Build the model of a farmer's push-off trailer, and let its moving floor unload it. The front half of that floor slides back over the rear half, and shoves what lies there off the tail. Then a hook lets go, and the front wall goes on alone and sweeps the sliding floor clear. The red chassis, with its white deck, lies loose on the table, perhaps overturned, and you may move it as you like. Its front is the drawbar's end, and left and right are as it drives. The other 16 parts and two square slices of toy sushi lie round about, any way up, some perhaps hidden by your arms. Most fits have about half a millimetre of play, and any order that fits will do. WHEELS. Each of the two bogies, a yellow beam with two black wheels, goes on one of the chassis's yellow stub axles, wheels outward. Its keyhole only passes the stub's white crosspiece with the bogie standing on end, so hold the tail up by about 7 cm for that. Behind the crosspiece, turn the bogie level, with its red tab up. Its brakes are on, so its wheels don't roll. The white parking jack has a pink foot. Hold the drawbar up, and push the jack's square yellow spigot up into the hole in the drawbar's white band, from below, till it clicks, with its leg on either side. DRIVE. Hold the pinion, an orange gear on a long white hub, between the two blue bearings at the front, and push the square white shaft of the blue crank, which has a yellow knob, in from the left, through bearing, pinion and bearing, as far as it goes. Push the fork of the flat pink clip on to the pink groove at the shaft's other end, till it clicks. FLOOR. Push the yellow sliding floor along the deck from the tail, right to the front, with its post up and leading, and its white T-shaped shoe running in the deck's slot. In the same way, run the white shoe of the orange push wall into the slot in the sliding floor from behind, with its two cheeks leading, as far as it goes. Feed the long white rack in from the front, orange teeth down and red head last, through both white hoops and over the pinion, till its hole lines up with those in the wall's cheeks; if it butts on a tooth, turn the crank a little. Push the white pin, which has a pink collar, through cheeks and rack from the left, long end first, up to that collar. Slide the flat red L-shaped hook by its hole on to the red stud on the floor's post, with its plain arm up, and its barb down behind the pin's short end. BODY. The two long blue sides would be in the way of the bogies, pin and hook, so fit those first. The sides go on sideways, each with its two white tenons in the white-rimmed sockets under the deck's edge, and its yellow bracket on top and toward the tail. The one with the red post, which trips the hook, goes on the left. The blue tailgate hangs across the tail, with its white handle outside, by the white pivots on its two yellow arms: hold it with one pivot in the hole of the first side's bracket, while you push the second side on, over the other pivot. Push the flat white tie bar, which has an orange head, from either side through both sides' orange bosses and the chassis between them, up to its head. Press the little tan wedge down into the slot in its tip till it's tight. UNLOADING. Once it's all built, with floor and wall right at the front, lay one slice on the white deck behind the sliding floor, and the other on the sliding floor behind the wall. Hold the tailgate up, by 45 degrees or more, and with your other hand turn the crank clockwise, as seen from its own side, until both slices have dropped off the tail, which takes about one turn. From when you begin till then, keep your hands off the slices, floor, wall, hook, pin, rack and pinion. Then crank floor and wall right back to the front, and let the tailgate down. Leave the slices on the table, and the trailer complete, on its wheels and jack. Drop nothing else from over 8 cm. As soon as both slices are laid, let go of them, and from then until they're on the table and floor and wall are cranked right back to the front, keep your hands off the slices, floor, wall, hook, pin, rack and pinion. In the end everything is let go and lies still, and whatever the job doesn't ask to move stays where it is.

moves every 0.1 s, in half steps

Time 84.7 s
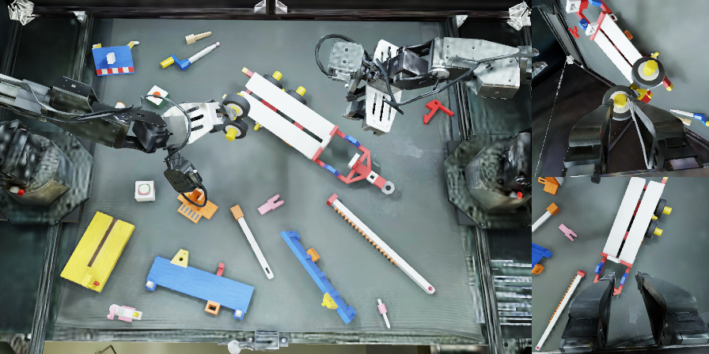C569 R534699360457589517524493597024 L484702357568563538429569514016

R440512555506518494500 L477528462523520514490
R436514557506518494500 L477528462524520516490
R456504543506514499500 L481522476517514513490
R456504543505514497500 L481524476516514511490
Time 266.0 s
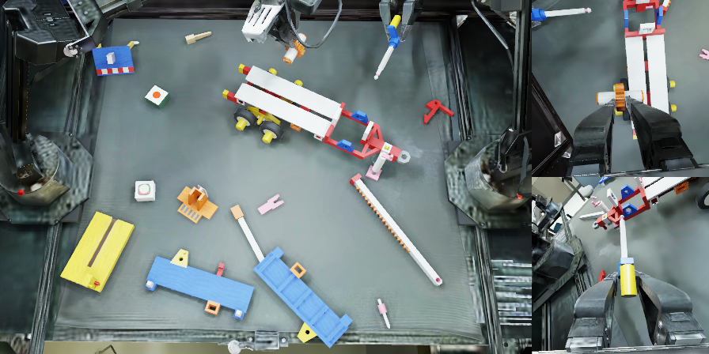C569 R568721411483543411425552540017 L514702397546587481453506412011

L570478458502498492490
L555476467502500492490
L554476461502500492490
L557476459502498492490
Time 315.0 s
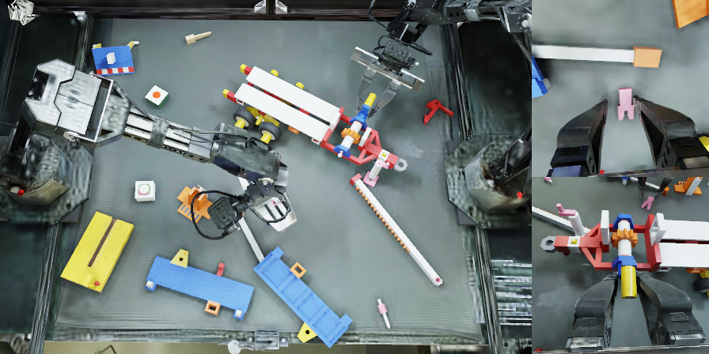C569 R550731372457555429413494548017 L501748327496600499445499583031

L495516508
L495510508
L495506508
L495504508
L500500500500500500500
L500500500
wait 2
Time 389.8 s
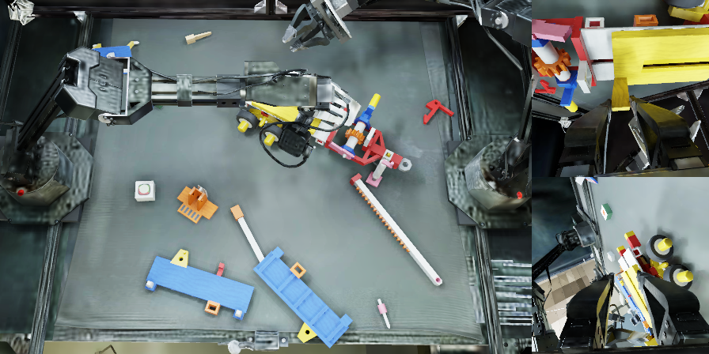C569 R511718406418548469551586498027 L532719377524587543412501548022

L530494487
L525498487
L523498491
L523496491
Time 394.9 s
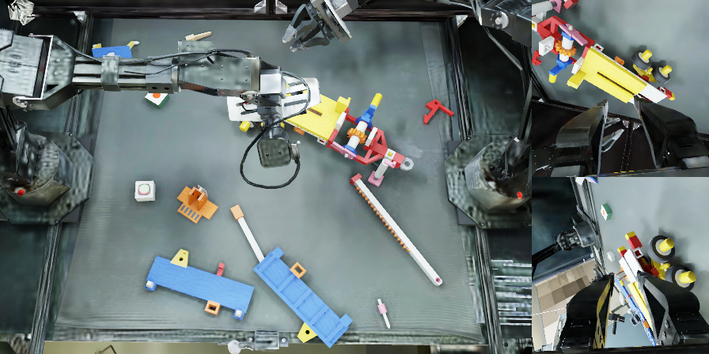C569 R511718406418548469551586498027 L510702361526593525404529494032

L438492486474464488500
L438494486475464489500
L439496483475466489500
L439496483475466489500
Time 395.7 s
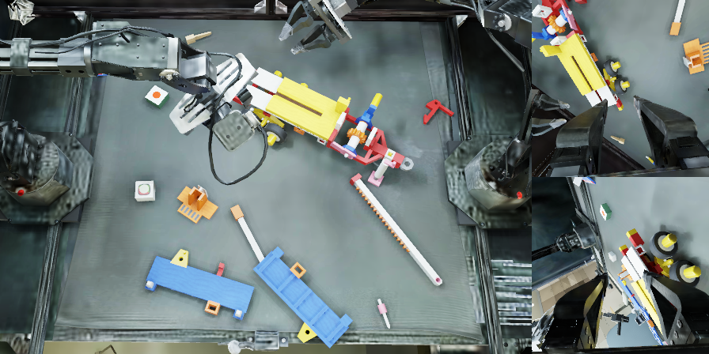C569 R510716404419551470555583493043 L487694354537593509425535443032

R468460447494504482500 L443500483474466492500
R463458443493506481500 L442502485474466492500
R459458436494508478500 L447504485476466491500
R456460433493508476500 L450506486479468492500
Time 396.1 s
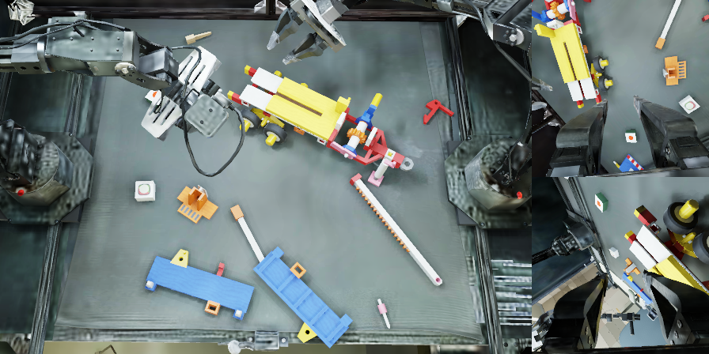C569 R504710394425559469565574483043 L476691351543590504442531425032

R463466445496506481500 L463508489483476494500
R462474444496506481500 L466510490484480496500
R462474444494510478500 L465510488482478497500
R458478437494508478500 L466510490482476497500
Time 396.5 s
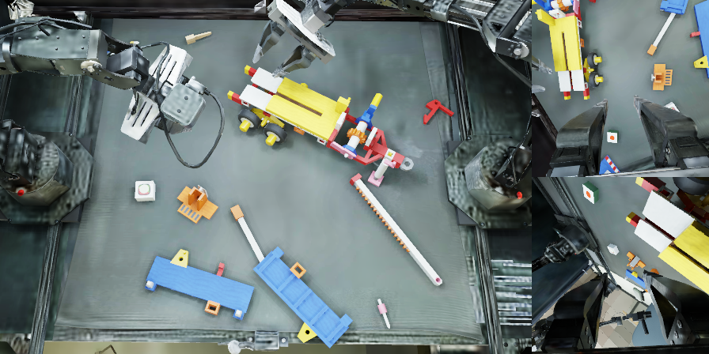C569 R498707384433568469574562474043 L469689349548588501455526415032

R455482432494508478500 L465508488482476497500
R455486432493510476500 L463508489482476497500
R457492440492508479500 L467510487484478496500
R458508437491508477500 L467512487484478496500
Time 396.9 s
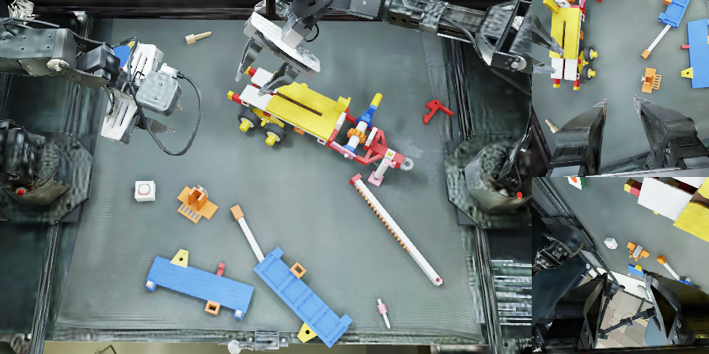C569 R491704372441574468580549466043 L462686347553585500469519407032

R456520438490510476500 L466510486482476497500
R458522437490508476500 L467510484483478499500
R457528435490506476500 L467512484483480499500
R456534438489508474500 L468514486483478499500
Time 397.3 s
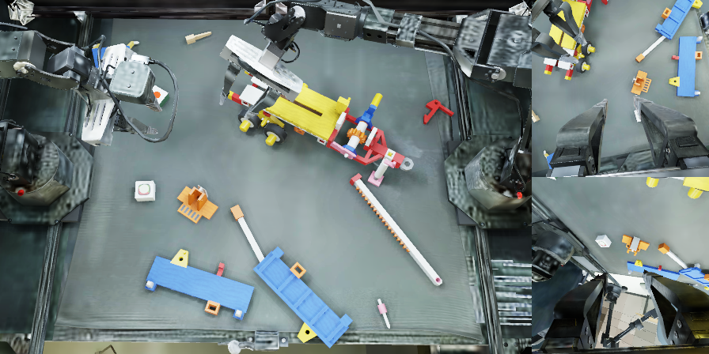C569 R484708361451580466584533457043 L455684345558581499485510402032

R455538436492510475500 L468512486485478498500
R457542435492510475500 L471514487487482501500
R458546434490508476500 L475514489489484502500
R459548436490508476500 L478516490489484502500
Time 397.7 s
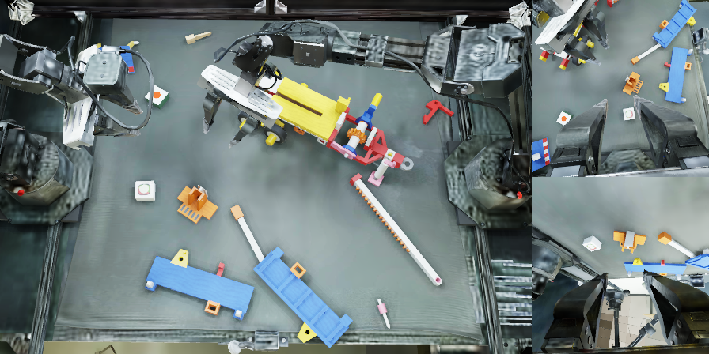C569 R477715350462584462585516450043 L448682343563578499498501400032

R473536458494506485500 L489520493493490504500
R473538458495504487500 L500522496497498507500
R470542462494508485500 L508524498501500509500
R471548455494508482500 L509522499501500509500
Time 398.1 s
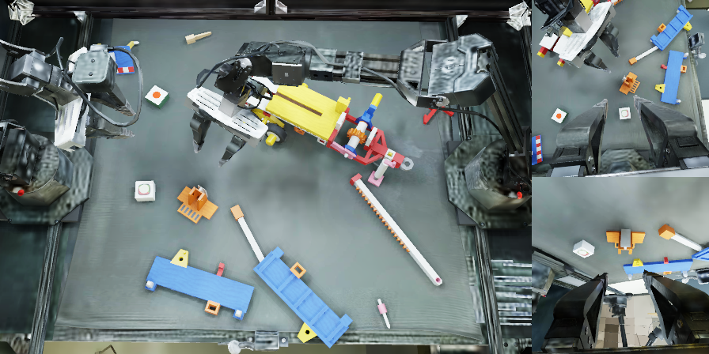C569 R472721343468586460583505445043 L446682343564577499500499400031

R477548458496504486500 L509524499501500509500
R481540467498502492500 L509524499501500509500
R483534480497502495500 L509518499500500507500
R486532485499502494500 L506510499
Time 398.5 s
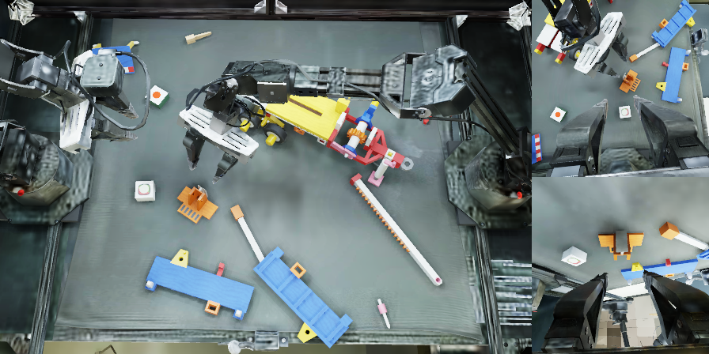C569 R469728338472586458583499444043 L447684342561579499500499400031

R489518490 L504506500
R494516490
R495518491
R494518494
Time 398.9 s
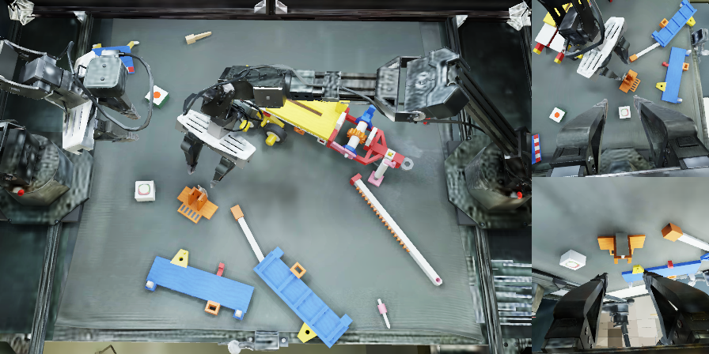C569 R469730337473587458583498444043 L448684342561579499500498400031

R495522496
R496520493
R497520490
R498516492
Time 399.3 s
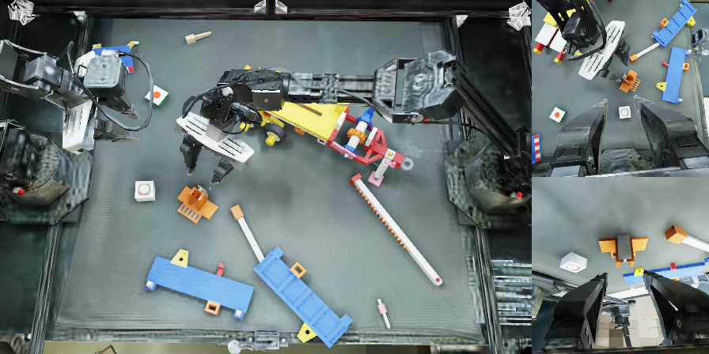C569 R468732336473586458582498443043 L448685342561579499500498400031

R499516491
R501512495
R501512495
R501510495
R501510495
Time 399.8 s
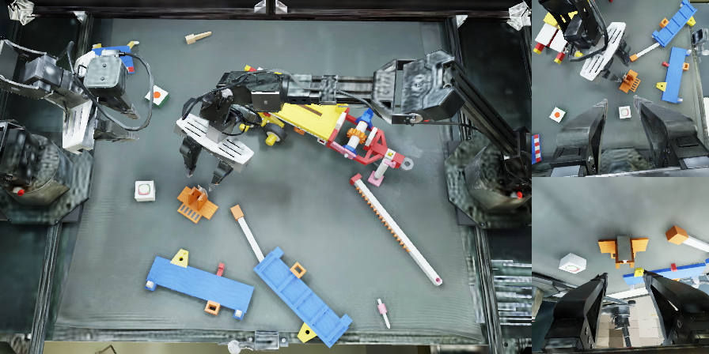C569 R468733336473587458582498443043 L448685342561579499500499400031

R501508497
R502508499
R502506499
hold
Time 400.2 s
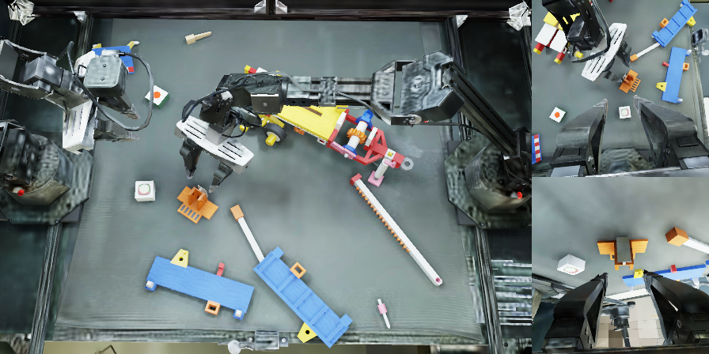C569 R468734335473587458582498444043 L448685342561579499500499400031

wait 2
R500504496
R496506493
R494510490498500501500
R492508491
R489506490
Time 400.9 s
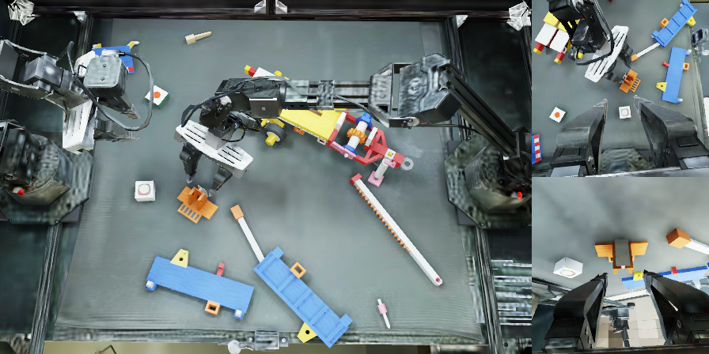C569 R467736334474587458583498444043 L448685342561579499500499400031

R490506492499500503500
R489504490
R486502492
R489506493
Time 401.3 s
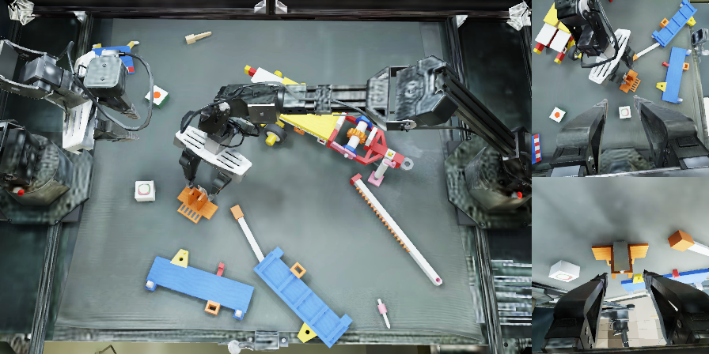C569 R467739332474587457583497444043 L448685342561579499500499400031

R490504494
R487502494
R487502494
R486502492
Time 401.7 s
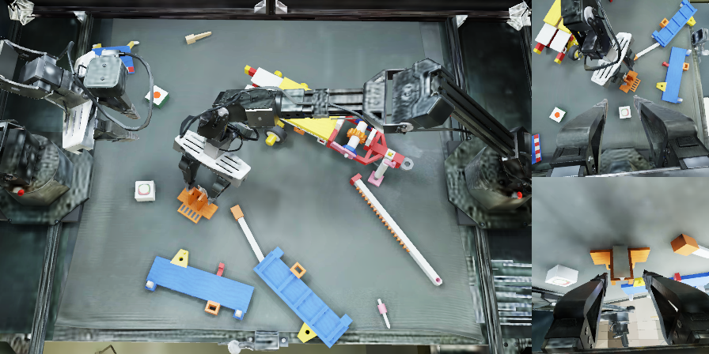C569 R466741331474587457583497444043 L448685342561579499500499400031

R485500495
R486500492
R488496496
R490492499
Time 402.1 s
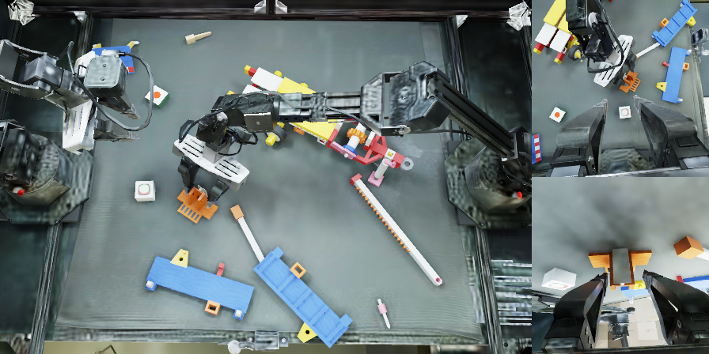C569 R466743330474587457583497444043 L448685342561579499500499400031

R490488499
R491488501
R491486501
R491486501
R491488501
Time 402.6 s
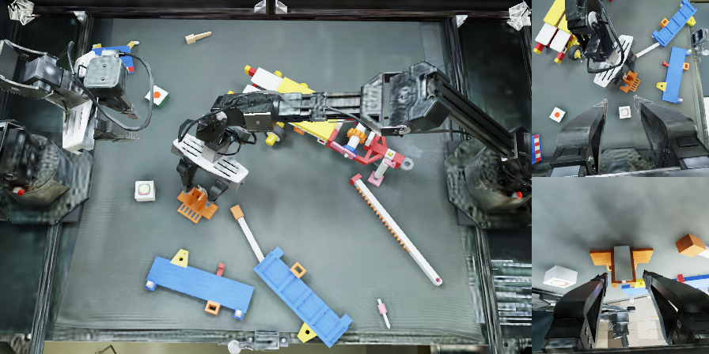C569 R465742330473586457583498444043 L448685342561579499500499400031

R496494500
hold
hold
R498500501501500502460
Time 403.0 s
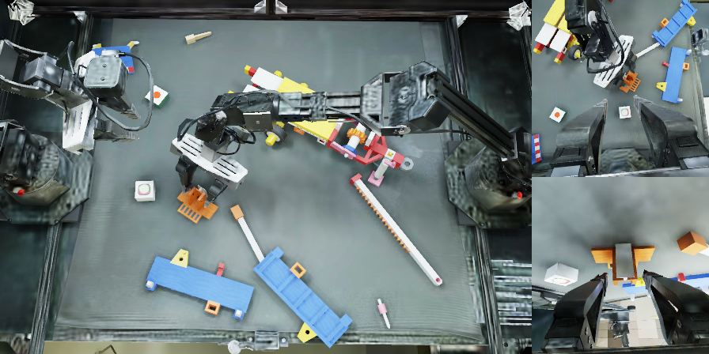C569 R465742330473586457583498444036 L448685342561579499500499400031

R498500501501500502460
R500500500500500500471
R502500503500500500474
R503502501500500500474
R502500499500500500474
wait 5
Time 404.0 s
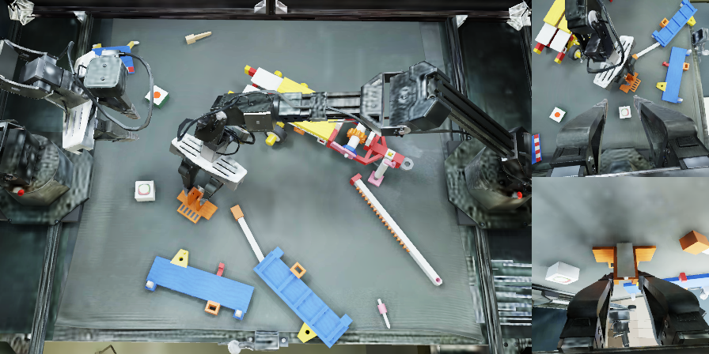C569 R464742330472586458583499444026 L448685343561579499500499400031

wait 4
R501490502
R501480502
R499464503
R493448504
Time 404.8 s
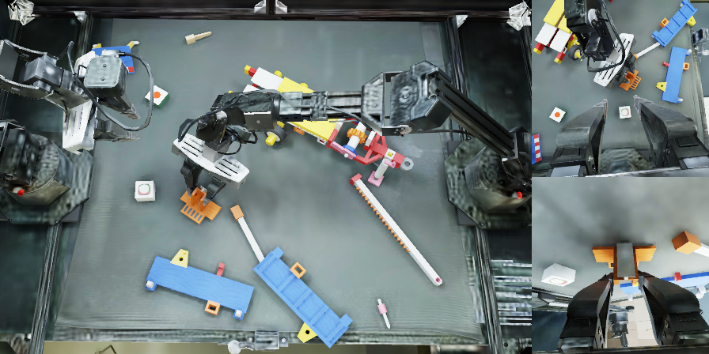C569 R466741330475587457583496444026 L448685343561579499500499400031

R492428502500504507490
R493412504499510514490
R500400507496520521490
R510400513494528525490
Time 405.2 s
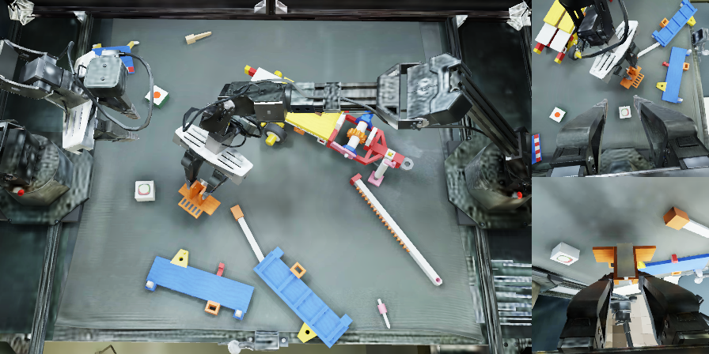C569 R467729330467585458579501439026 L448685343561579499500499400031

R507430508495520519490
R508432514494524522490 L509498499510512501489
R515430517494530525490 L519498500521524504489
R518416519492536530490 L526492501527530502494
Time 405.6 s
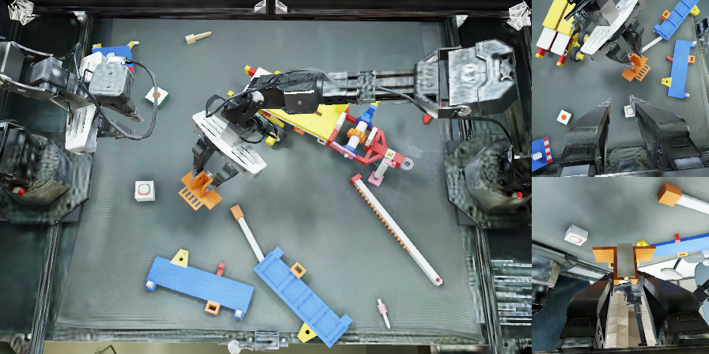C569 R470718331451578462569508428026 L449686343559581500491506401021

R521418520492538530490 L530486499529534501500
R523426519491538531490 L532482499530534499500
R522432517491538531490 L532482499530534499500
R523438514492536530490 L534478498530534499500
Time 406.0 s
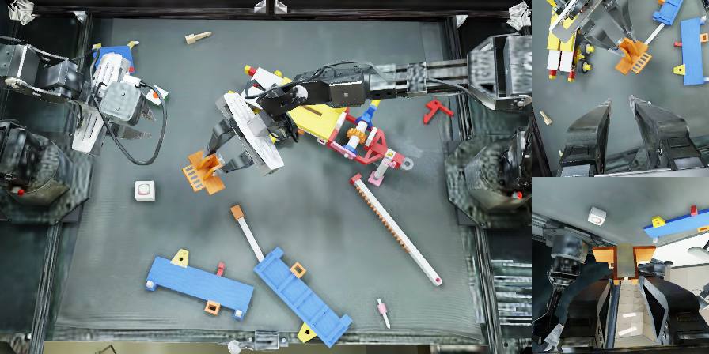C569 R475705335431567472549515414026 L454686343557582502470524408021

R522442510491536528490 L534478498528534500500
R524448509491536528490 L534480498528534500500
R524452509491536528490 L532480499528534500500
R525460511491536528490 L532480499528534500500
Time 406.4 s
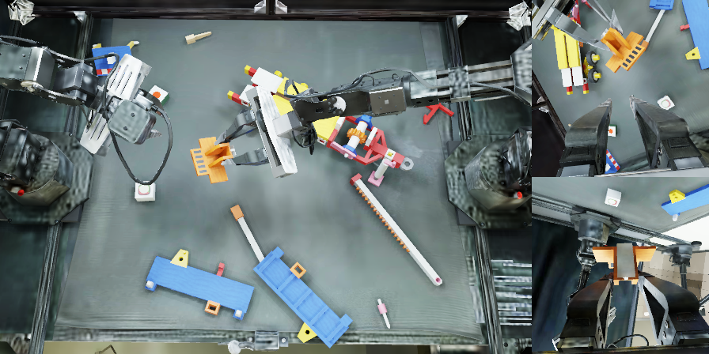C569 R480696336416553486527517405026 L459685344555583505450538422021

R523464512491536528490 L533478497528534500500
R526472512493536527490 L531480498528534500500
R524476513493536527490 L533480497530534499500
R524482513492534530490 L532480499530534499500
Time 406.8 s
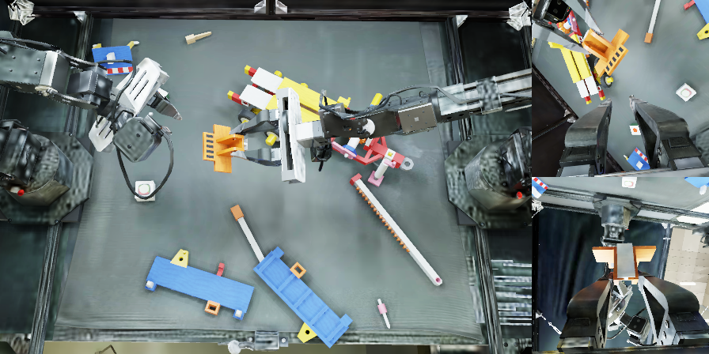C569 R485691339408538503502513401026 L464684344554583508434549443021

R525484511497532530490 L533480497528534500500
R524488509499532529490 L531480498528534500500
R525492511496534528490 L533478497527534498500
R528500511493536527490 L533476497527534498500
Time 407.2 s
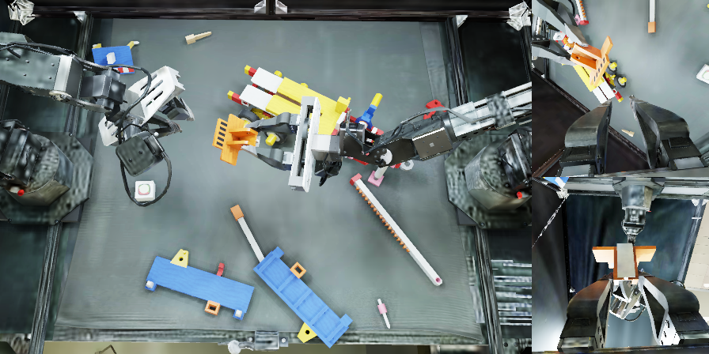C569 R491688341405522521480509402026 L468684344554583511422555469021

R528502511493536527490 L532478499527534498500
R528514511495536526490 L533480497528534500500
R527524510494536525490 L533478497527534498500
R525528511495534524490 L533476497527534498500
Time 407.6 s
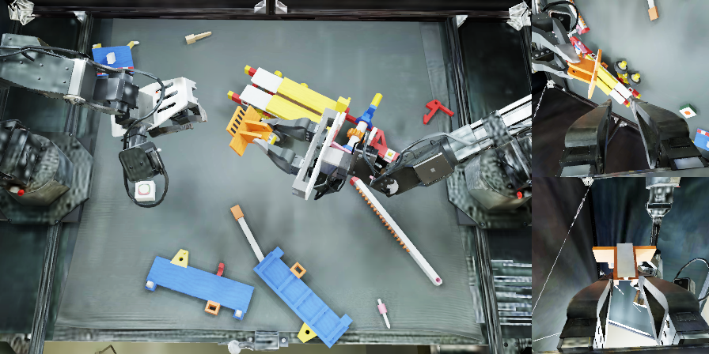C569 R497688343409507541458498409026 L474683345555583513417556497021

R524536509496532521490 L533476497527534498500
R515528505501520513490 L532476499527532498500
R505522501503510505490 L532478499527534498500
R497514499 L534480498527534498500
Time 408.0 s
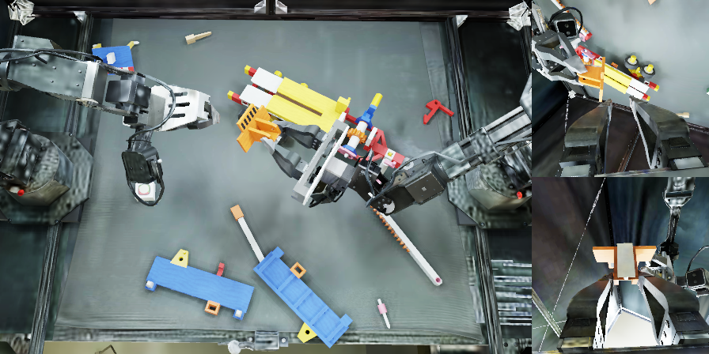C569 R500690345414500551449493414026 L479682345556581515418552525021

R495514496 L532482499524530497500
R494514494 L525482499517520497500
R494514494 L519488500507508496500
R496508498 L513490502
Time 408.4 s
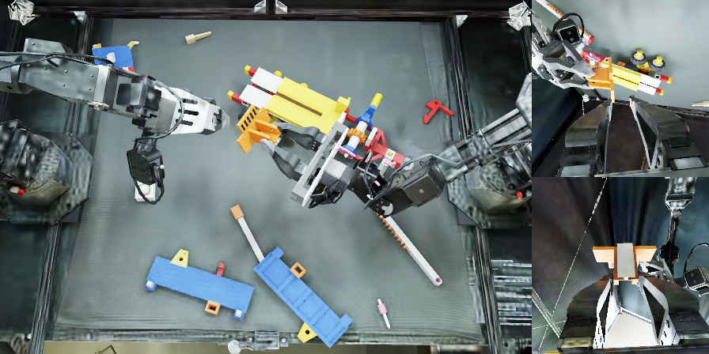C569 R500691345414501552448494415026 L482683345557581516421548539021

R495502496 L513492502
R496500498 L512494504
R498498497 L510498506
R497496499 L510498506
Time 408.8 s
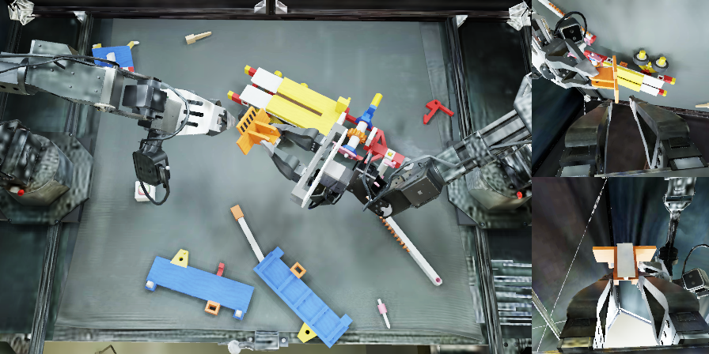C569 R499692344414501552448495415026 L484684345558580516422549540021

L506496506
R497496499 L502496503
L500492504
L499492503
L499492503
L499492503
L499492503
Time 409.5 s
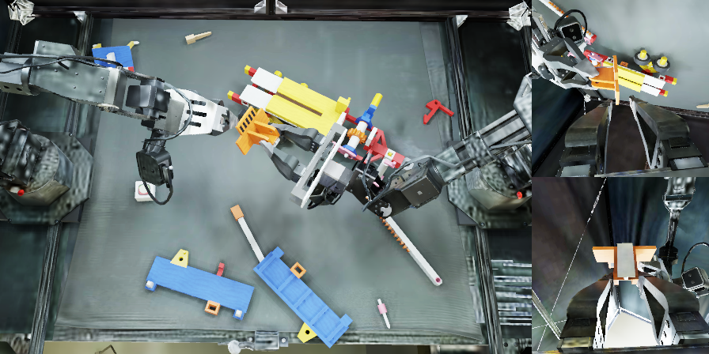C569 R499692344414500552449494414026 L485684345558580516422549539021

L498492501
L500492500
L500490500
L498494501
L500494500
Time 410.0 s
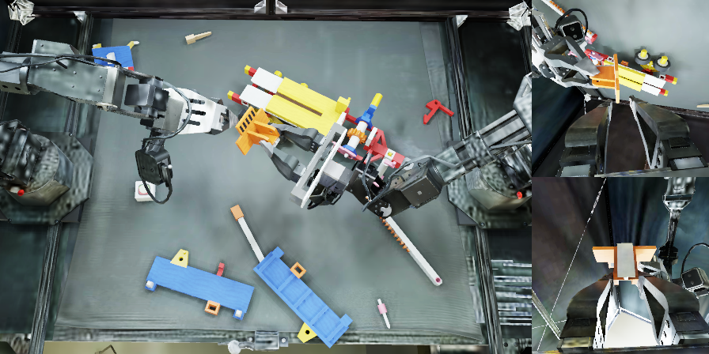C569 R499692344414500552449494414026 L485684345559579516422549539021

hold
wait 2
L504502502501502497500
L509504507
L510508506
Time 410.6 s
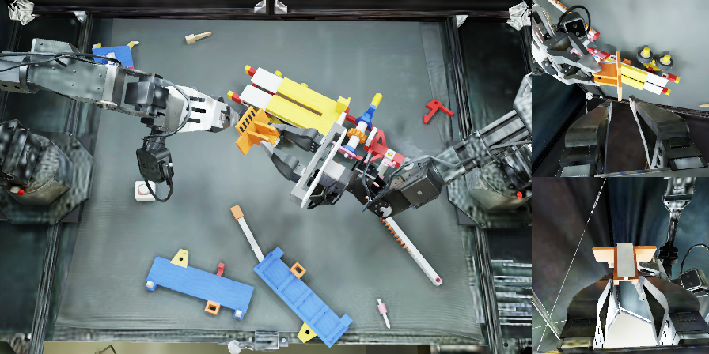C569 R499692344414500551449494414026 L486683346560578516423551539021

L509514507502502499500
L512518504
L510524506
L510528506501502502500
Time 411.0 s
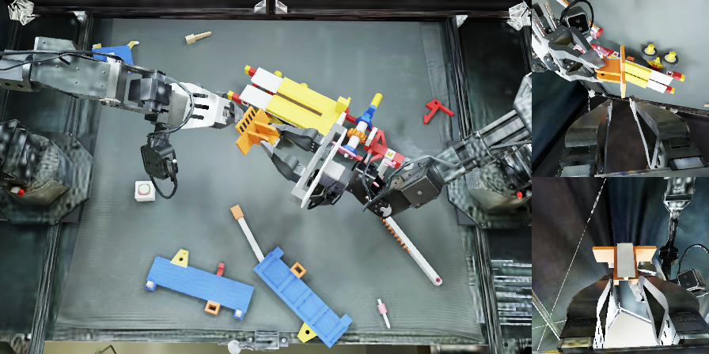C569 R499692344414500551449494414026 L488683347562576516425553540021

L509528504
L509530504
L507532503
L507532500
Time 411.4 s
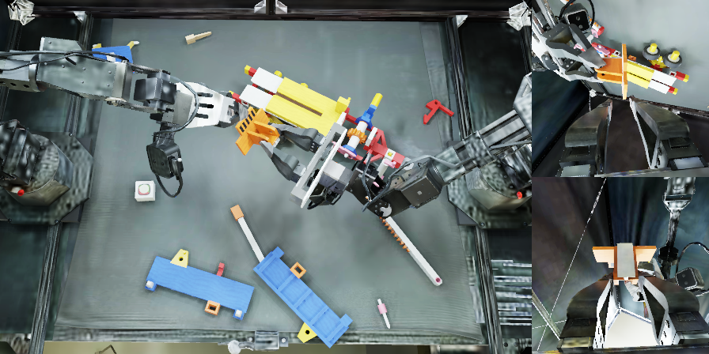C569 R499692344414500551449494414026 L490684348563576516426554540021

L506532499
L509530499
L509534499
L508532502
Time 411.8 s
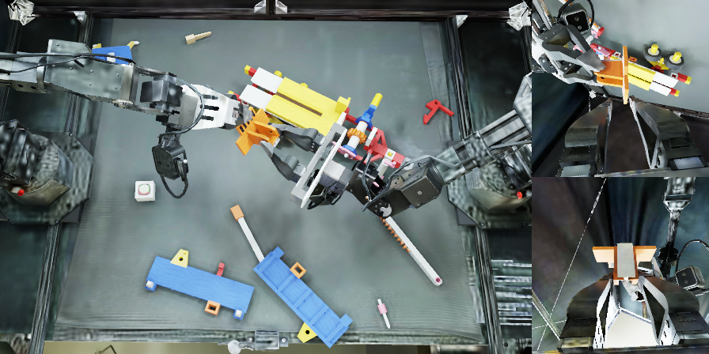C569 R499692344414500552448494414026 L491686349563576516426554540021

L507532500
L508534502
L507532500
L503526501
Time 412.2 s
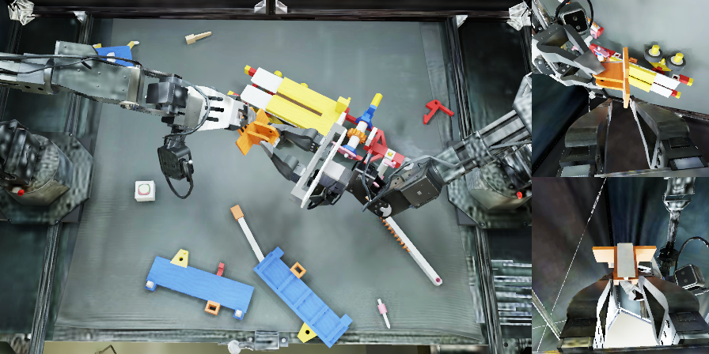C569 R499692344414500551449494414026 L493688349563576516426554540021

L500522500
L499520498
L499520498
L499516498
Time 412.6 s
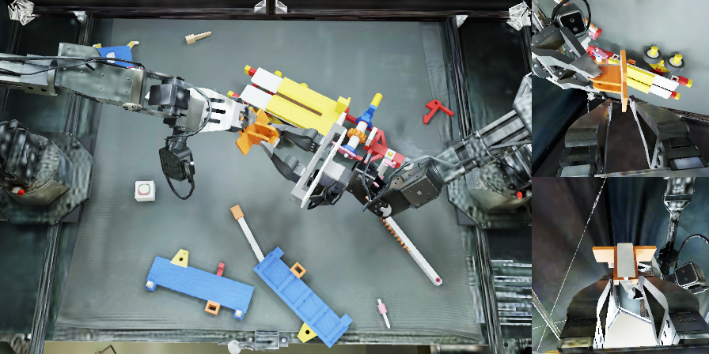C569 R499692344414500551449494414026 L493690349562577516425553540021

L499510498
L499506498
hold
hold
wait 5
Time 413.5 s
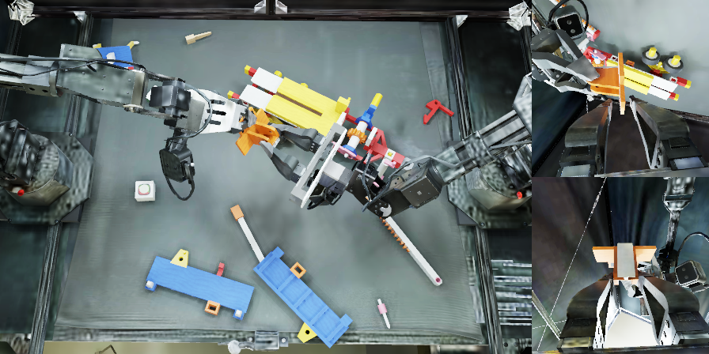C569 R499692344414500551449494414026 L493691349562577516425552540021

L499500498499502498478
L499500498499502498478
L500500500500500500491
L502494499
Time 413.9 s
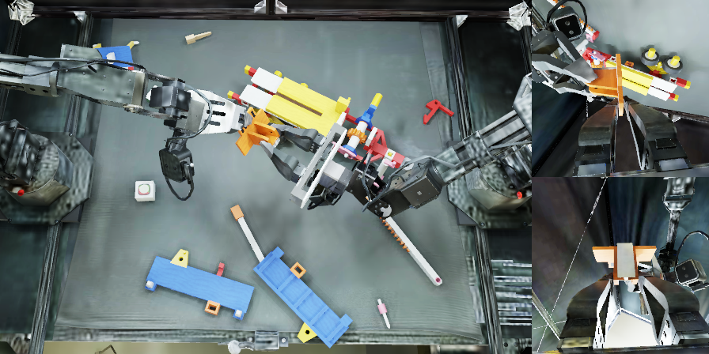C569 R499692344414501552448494414026 L493691349562577515425552541005

L502494499
L502494499
L501494502
L501496502
hold
L502496499
L502496499
hold
R502498499500500500514
R502500499500500500512 L503496501
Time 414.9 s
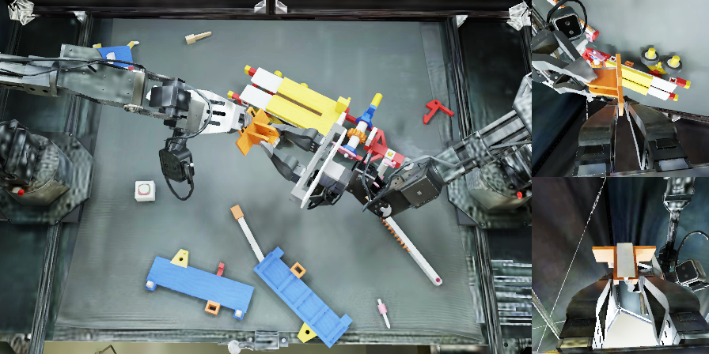C569 R499692344414500551449494414032 L493691349561577516425552541005

R500500500499500498510
hold
hold
hold
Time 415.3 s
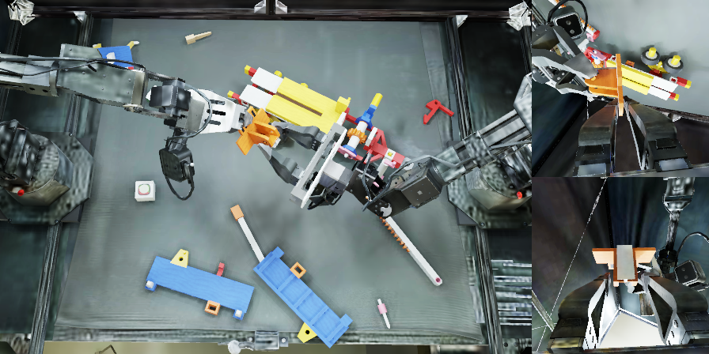C569 R499692344414501551449494414037 L493691349562577516425552541005

hold
hold
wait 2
R509498495 L498506508501500502496
R519502489 L497510518503500505496
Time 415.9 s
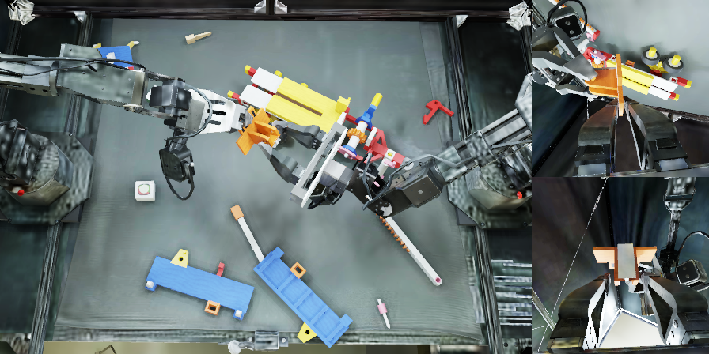C569 R500691344415501552448494415037 L493691349562577516425552541005

R533502481 L497518534508500509496
R541506471 L496526549510500513496
R542508461496494498500 L494530560512498516496
R540506450491488496500 L493534570513498518496
